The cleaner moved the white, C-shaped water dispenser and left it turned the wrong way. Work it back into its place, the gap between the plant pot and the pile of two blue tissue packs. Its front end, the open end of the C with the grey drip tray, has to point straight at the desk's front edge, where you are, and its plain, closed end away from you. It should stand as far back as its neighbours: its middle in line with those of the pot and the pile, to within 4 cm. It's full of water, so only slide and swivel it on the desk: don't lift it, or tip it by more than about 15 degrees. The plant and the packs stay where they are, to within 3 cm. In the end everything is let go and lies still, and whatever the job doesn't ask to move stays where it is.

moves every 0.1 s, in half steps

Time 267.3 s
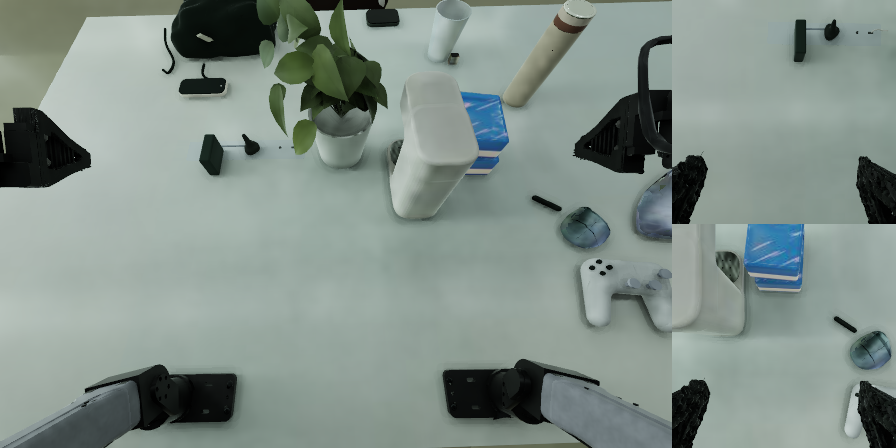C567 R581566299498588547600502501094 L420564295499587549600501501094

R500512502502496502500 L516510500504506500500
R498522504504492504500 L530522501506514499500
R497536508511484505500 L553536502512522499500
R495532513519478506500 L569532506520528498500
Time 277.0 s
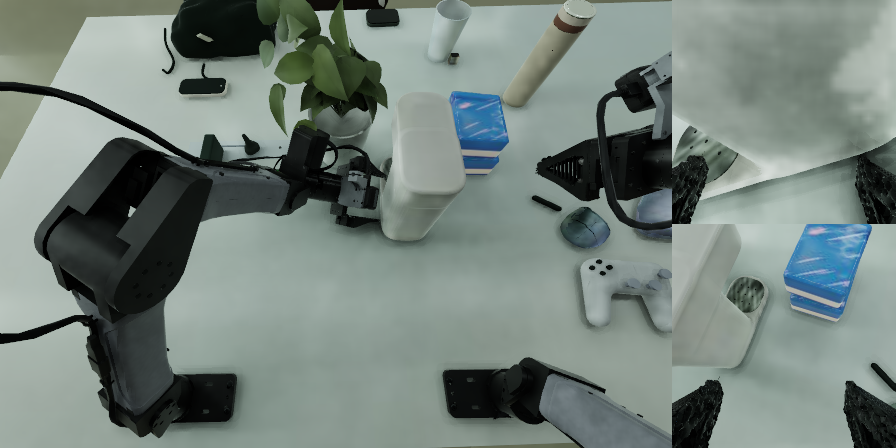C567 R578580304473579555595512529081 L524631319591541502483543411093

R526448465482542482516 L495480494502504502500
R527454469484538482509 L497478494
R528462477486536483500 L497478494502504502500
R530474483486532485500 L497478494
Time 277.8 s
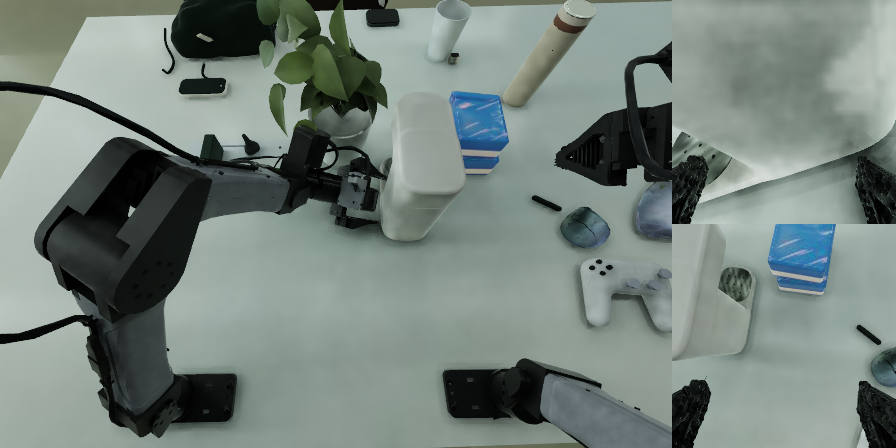C567 R578570300486587548599509511093 L524631318591541499480543412093

R526472497498522486500 L499478494
R526476495498522486500 L499478494502502502500
R526480495498520486500 L499478494
R526486495500518486500 L498478496
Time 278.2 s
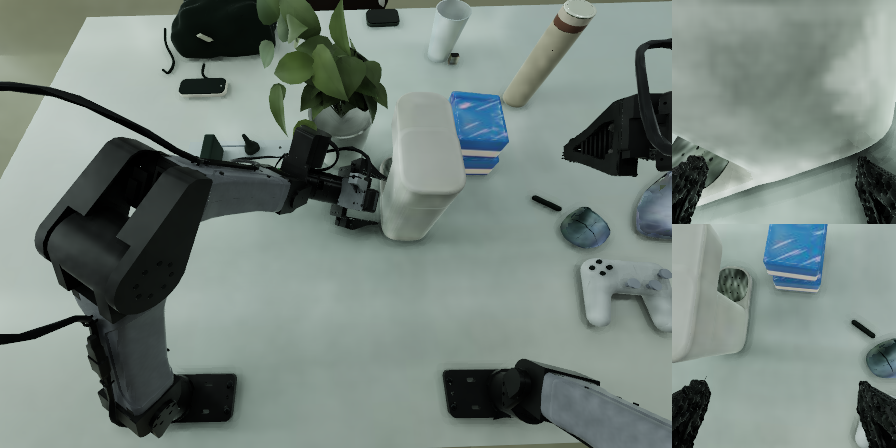C567 R578567299489588546599508507093 L524631317591542498479543412093

R526490497502516486500 L498478496
R524492499503514488500 L498478498
R524490501505514487500 L498476498
R525490503505512487500 L498476498
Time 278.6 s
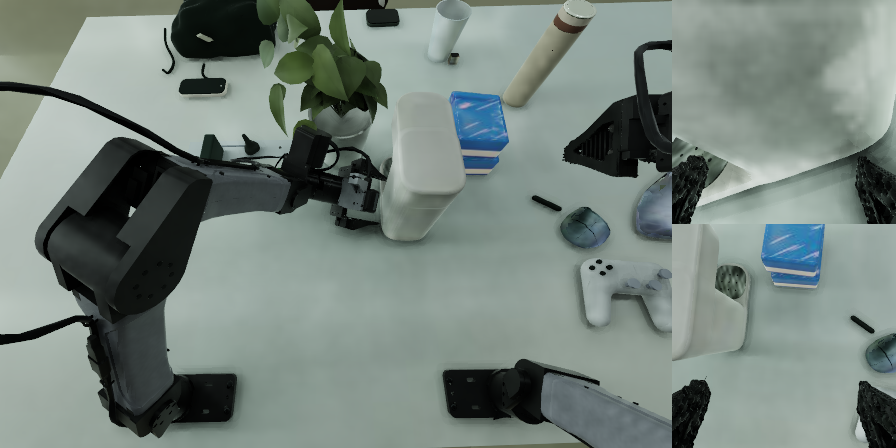C567 R578568298490589545599508506093 L524632317591542498479542412093

R525490503505512487500 L498476498
R525488503507512487500 L498476498
R525488503507512487500 L498476498
R525488503507512487500 L498478498
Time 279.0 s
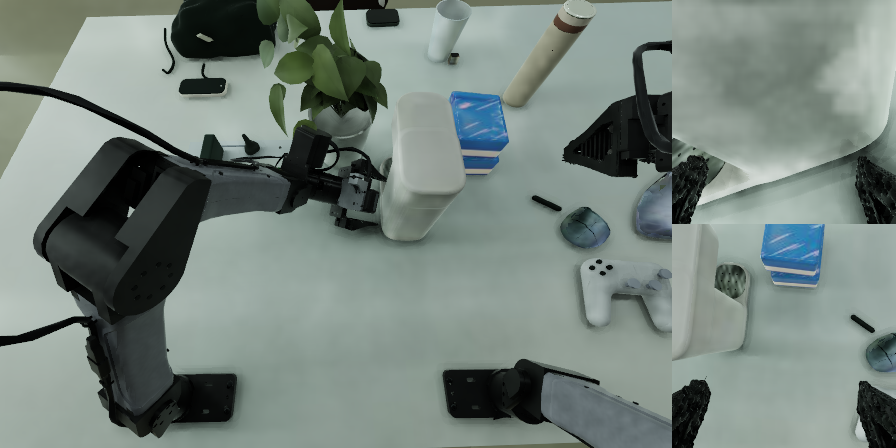C567 R578568298490589545599508506093 L524631316591542498478542412093

R525488503507512487500 L498478500
R525488503507512487500 L498484502
R525488503507512487500 L498492502
R521488504507510489500 L498494502
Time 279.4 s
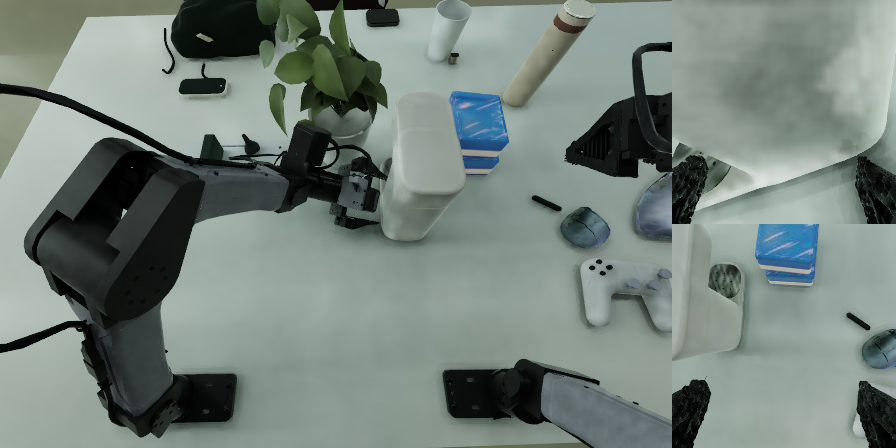C567 R579568298492589544600507504093 L524630316591542498478543412093

R517486504507508491500 L498494502
R511486505509504493500 L498492504
R509486507509504495500 L498492502
R507486507509502495500 L500492504
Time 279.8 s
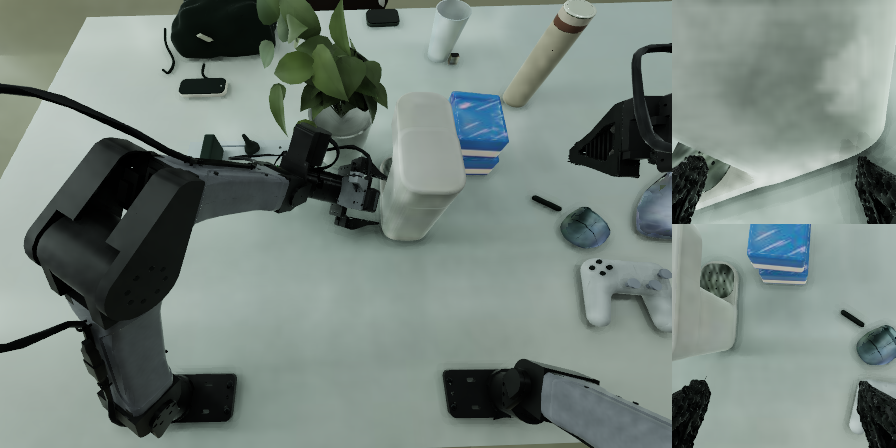C567 R581568298495590544600505501093 L524630316591542498478542412093

R505486508509502495500 L500492504
R505486508509502495500 L498492504
R505486508509502495500 L500492504
R507486507509502495500 L498492504
R507486507510502497500 L498492504
R507486507510500497500 L498492504
R505486508510500497500 L500492504
R505486508510500497500 L498492504
R505486508510500497500 L506492501
R505486508510500497500 L514492496
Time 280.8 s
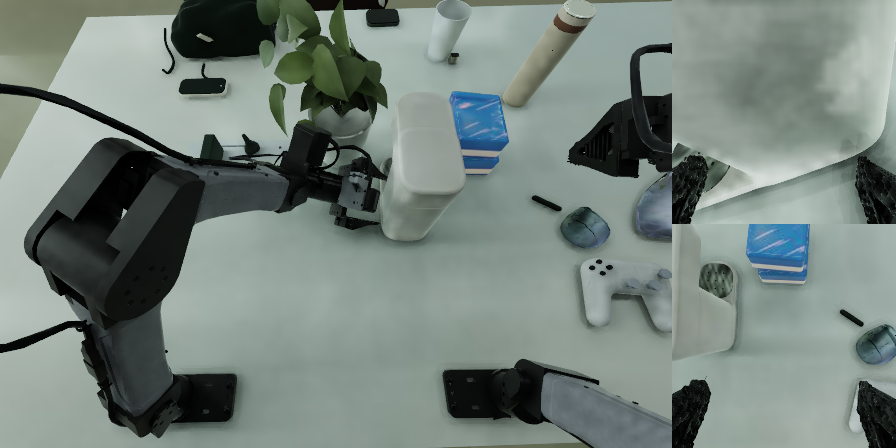C567 R581568298496590544600504501093 L524630316591542498478542412093

R505486508510500497500 L517492492
R505486506510500497500 L515492490
R505488506508500497500 L518492480502492498500
R502492504 L523492467502488498500
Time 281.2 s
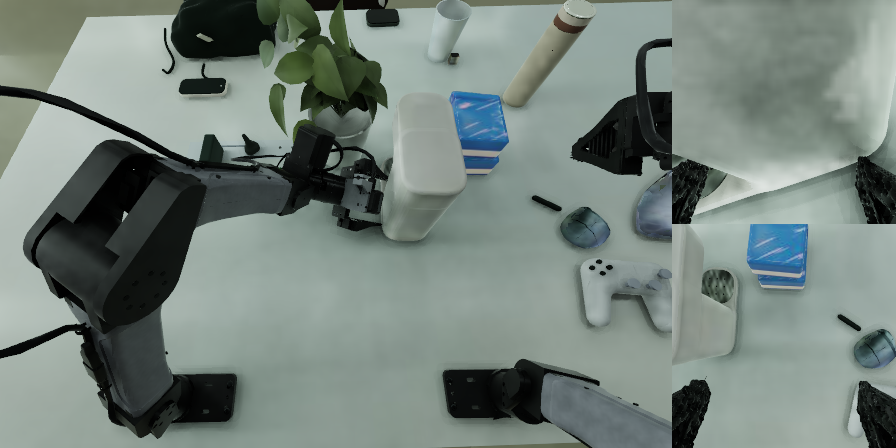C567 R581567299496589546600504501093 L526630315590543500479543412093

R502496504 L529492454502482498500
R502496504 L536494446502480496500
R504496504 L542494447502478496500
R504498504 L543494453501476494500
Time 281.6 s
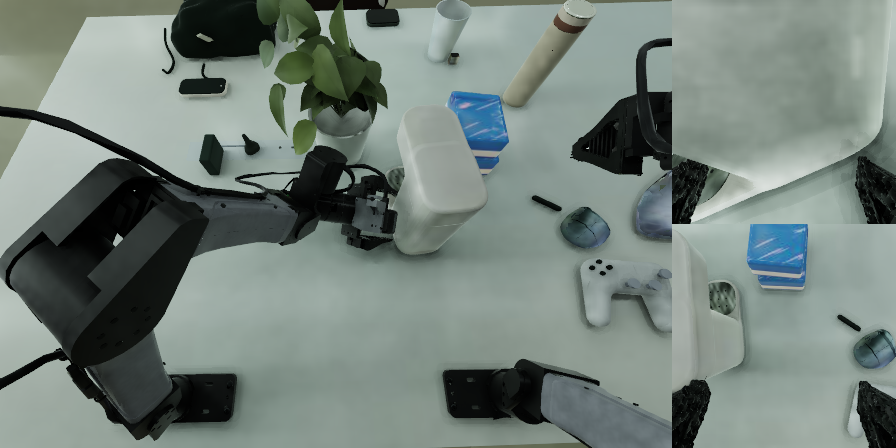C567 R581567299496589546600504501093 L531630306589544507485544411093

R504498504 L544492461499470494500
R502498504 L542492465499464494500
R502498502 L543490469499460494500
L545488471501458494500
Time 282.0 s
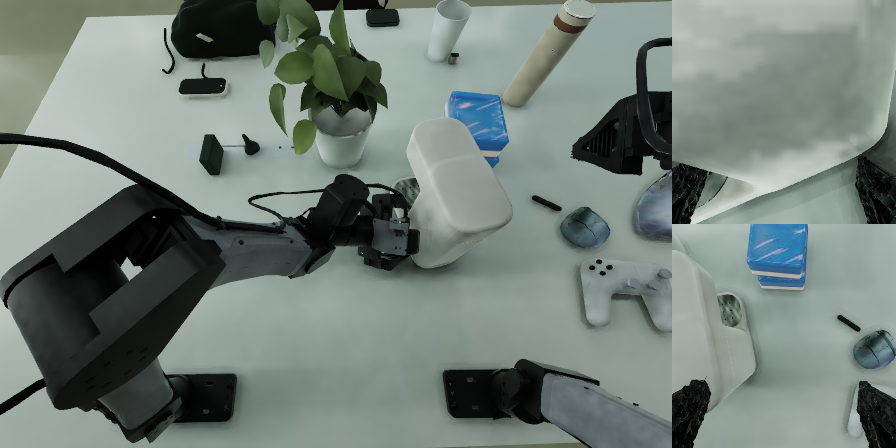C567 R581567299496588546600504501093 L538631298587546518496544410093

R502498502 L546486477501458494500
L546486481503456492500
L528484495503466492500
L524484501503466490500
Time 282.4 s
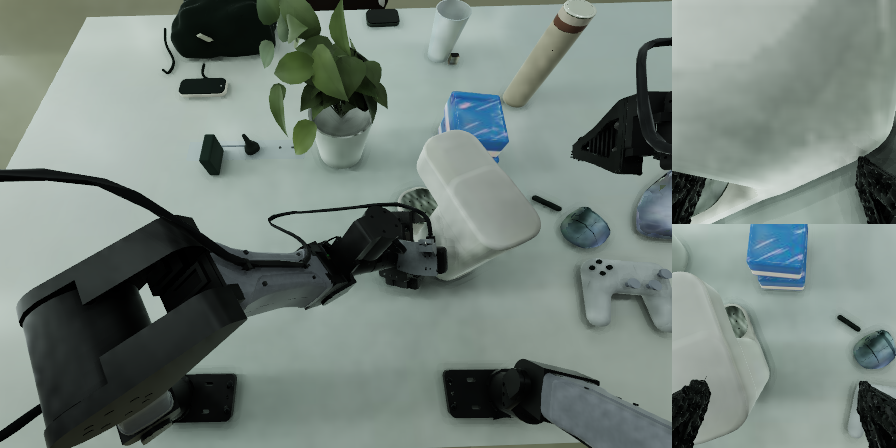C567 R581567299496588546600504501093 L545631292583547530507545411093

R502498502 L523486506503466490500
L527484505503466490500
L523484509503472488500
L525484511503476488500
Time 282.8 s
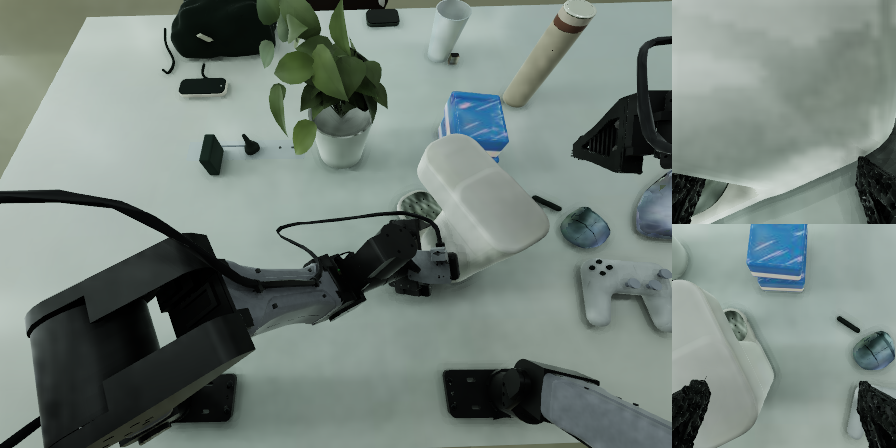C567 R581567299496588547600503501093 L547631290579548538516545412093

L526484513503478488500
L528486513505478487500
L528488513503478490500
L528494513503478490500
